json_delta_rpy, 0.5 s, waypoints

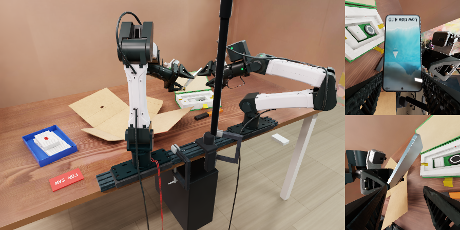R 196 -133 195, 77 46 -43, 0 -68 -73, 68. L 231 -69 176, -30 -85 -42, -49 -24 84, 71. Camera -592 453 565, 76 -42 -49, -48 -88 0

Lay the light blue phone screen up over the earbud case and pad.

{"right": {"position": {"x": 1.2, "y": -36.4, "z": -81.0}, "rotation": {"roll": -29.1, "pitch": -1.0, "yaw": -7.5}, "grip": 0.70}, "left": {"position": {"x": 43.9, "y": -37.4, "z": -11.2}, "rotation": {"roll": 6.9, "pitch": -26.9, "yaw": -18.1}, "grip": 0.33}}
